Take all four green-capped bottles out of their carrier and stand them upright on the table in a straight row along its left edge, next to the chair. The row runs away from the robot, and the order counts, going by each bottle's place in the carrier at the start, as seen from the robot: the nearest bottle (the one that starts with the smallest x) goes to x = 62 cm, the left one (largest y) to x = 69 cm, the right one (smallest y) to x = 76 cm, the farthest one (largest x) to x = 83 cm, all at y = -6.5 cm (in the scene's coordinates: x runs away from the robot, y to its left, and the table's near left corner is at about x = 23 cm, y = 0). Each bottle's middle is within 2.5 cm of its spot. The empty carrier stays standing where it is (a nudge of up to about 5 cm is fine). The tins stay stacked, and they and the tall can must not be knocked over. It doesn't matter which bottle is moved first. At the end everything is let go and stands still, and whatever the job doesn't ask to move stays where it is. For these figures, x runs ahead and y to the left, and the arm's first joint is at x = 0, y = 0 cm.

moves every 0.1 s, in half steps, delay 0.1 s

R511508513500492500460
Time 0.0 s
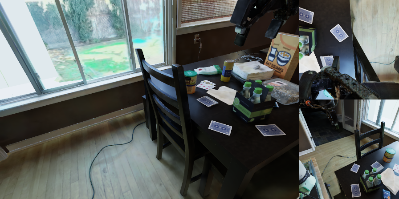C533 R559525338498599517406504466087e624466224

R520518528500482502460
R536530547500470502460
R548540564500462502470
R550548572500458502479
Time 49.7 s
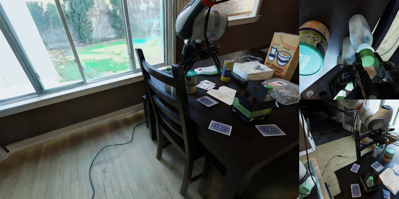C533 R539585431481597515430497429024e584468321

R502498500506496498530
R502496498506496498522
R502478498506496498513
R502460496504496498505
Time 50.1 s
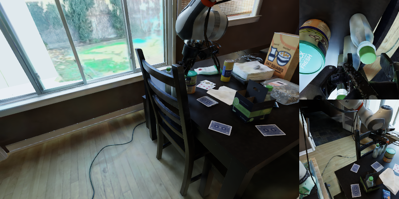C533 R539585432481597516430498429051e584468321

R511428491504490498500
R521404482504482498500
R547410464502476496500
R570424450500470496500
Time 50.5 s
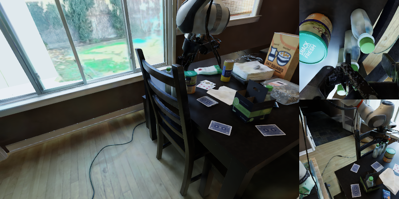C533 R539577433479596518432499426054e586466318

R587454437500468498500
R594480426498468498500
R594496420498468500492
R591500416498468500492
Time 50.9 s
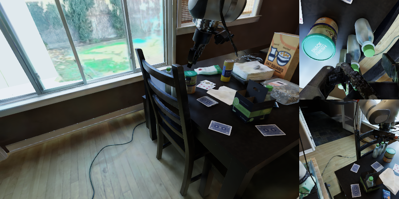C533 R551569429477596515442499418053e591460312

R587500416500466500494
R587498416500466500500
R586496419500466500500
R586496421500468500500
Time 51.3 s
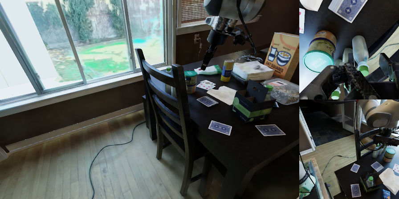C533 R564570421475596511455499411046e596457307

R586496423502468500500
R588498422502468498500
R588498422502468498500
R586498423502468500500
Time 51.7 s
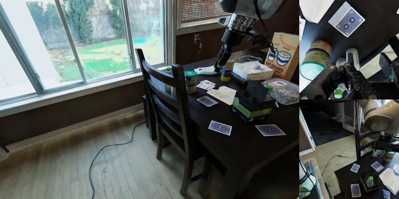C533 R577571414474596508468499405046e600454302

R586498425500468500500
R584498425500468500500
R584498427500468500500
R584498427502468500500
